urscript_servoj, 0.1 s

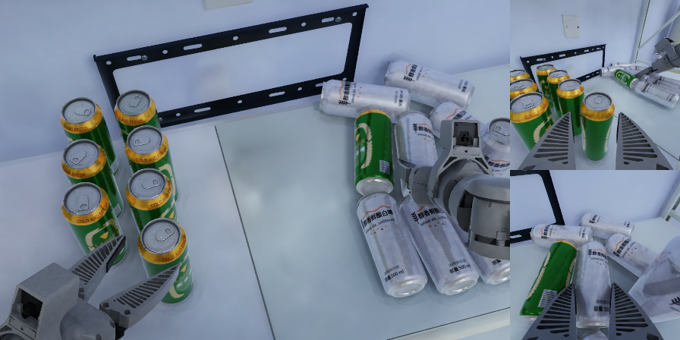R joints 19 -46 -150 -119 118 23 -44, 603 -194 52, 70 3 -71, 5 -100 0, 63. L joints 149 3 -27 -155 -12 24 -36, 339 216 148, 82 -37 -42, -41 -91 2, 79. Camera 24 36 826, 57 6 -82, 10 -100 0
servoj([0.3294, -0.8103, -2.6177, -2.0691, 2.0556, 0.3982, -0.7668]) # right
rq_move(122) # right
servoj([2.5991, 0.0472, -0.4688, -2.7013, -0.2043, 0.4203, -0.6266]) # left
rq_move(87) # left

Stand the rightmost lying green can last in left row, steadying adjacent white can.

servoj([0.3311, -0.8079, -2.6210, -2.0694, 2.0560, 0.4006, -0.7665]) # right
rq_move(209) # right
servoj([2.6122, 0.0421, -0.4791, -2.7167, -0.2118, 0.4290, -0.6314]) # left
rq_move(85) # left
